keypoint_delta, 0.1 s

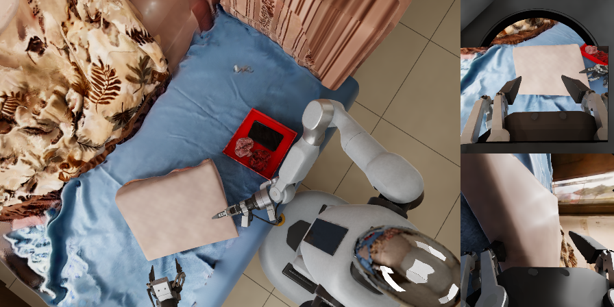R -55 1440 -16, -89 31 -33, -30 -95 -8, 98. L -225 1231 -169, -23 62 75, 96 0 29, 83. Camera 1517, 0 99 17, 100 0 0

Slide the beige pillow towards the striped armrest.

R496501493496497503501496500 L498500493502499502494500498
